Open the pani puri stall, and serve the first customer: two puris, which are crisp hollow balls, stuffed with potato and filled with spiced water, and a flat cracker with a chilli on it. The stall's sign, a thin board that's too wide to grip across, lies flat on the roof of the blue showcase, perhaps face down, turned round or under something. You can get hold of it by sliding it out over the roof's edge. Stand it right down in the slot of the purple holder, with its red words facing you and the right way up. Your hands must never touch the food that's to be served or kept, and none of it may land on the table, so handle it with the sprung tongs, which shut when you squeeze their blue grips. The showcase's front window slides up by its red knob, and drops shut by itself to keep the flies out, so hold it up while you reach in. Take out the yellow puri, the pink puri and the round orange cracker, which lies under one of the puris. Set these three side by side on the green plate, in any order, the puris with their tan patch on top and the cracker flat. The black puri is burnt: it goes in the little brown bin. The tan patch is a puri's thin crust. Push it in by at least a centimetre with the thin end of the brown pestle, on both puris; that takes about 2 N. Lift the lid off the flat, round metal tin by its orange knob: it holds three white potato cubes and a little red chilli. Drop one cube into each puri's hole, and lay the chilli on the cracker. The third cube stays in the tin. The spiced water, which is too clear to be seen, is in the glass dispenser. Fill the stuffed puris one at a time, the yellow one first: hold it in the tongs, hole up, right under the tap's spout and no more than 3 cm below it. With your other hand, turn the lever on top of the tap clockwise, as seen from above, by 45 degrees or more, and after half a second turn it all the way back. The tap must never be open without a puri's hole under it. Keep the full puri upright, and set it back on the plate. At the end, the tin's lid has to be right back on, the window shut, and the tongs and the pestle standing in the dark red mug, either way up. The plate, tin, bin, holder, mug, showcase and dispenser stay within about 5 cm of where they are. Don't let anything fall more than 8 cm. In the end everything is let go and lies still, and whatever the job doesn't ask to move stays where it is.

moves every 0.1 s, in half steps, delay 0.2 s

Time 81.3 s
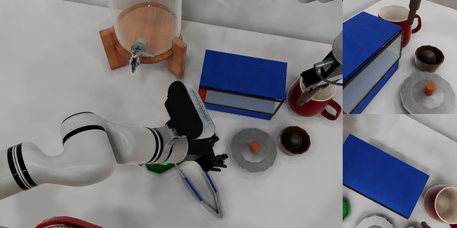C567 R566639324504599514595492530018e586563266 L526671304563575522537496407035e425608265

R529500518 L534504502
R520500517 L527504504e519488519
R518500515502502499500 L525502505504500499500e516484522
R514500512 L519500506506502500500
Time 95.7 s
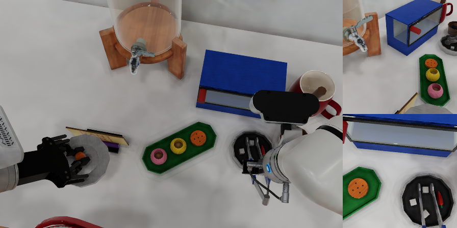C567 R544672292501598518600500494032e574609239 L459658296558572538554501416017e371570241

R500500500500500500488
R503500501500500500491
R500500500500500500492
R500500500500500500492
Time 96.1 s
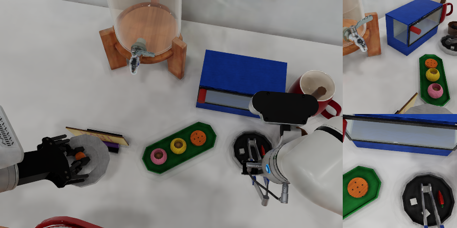C567 R544672292501598518600500494029e574609239 L459658296558572538554501416017e371570241

R500474500
R498450501
R468456500502494499490
R441472494502488499490
R449486493500490500490e491488530
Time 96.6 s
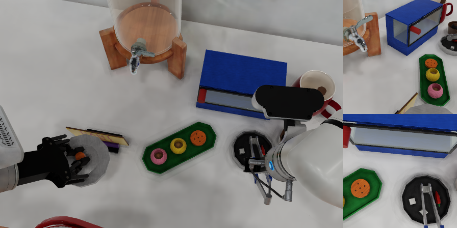C567 R543667291501598517600500493029e574608242 L459658296558572538554501416017e371570241

R451492497500490500490e492484532
R442492496500486500490
R425492491501484502490
R451496493500492500490
